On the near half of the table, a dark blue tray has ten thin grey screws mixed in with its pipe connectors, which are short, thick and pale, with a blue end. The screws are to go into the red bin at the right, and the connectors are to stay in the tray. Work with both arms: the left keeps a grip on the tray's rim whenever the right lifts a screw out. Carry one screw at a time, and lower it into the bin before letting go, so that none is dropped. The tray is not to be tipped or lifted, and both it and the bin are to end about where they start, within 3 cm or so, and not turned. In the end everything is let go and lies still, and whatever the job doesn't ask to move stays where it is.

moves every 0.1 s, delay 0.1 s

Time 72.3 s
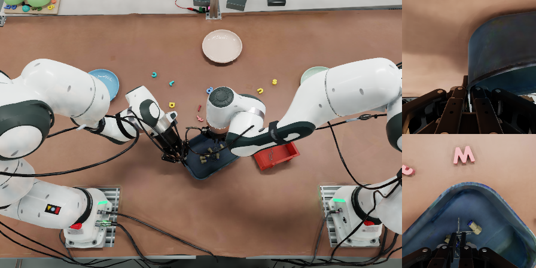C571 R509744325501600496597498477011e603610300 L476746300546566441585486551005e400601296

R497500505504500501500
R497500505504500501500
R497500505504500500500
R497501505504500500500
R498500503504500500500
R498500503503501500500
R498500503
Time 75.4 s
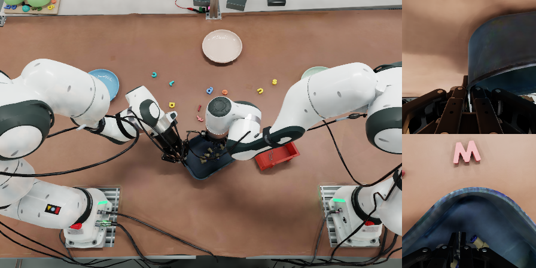C571 R508756327501600500597499477011e598616303 L476746300546566441585486551005e400601296

R499506499
R500506499
R500506498
R500505498
R500504498
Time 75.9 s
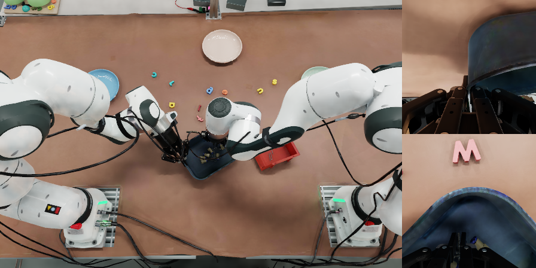C571 R508757327501600500597499477011e597616303 L476746300546566441585486551005e400601296

R500503499
R500502499
R500502499
hold
R500502499500500501489
R500502499500500501489
R501502499500500500489
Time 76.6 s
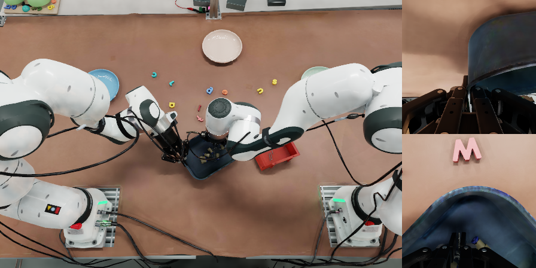C571 R508758327500600500597500477006e597617304 L476746300546566441585486551005e400601296

R502501499
R502501499
R502501499
R502496499
R502490499
R502477499
R502464499
R503453498
R505445496
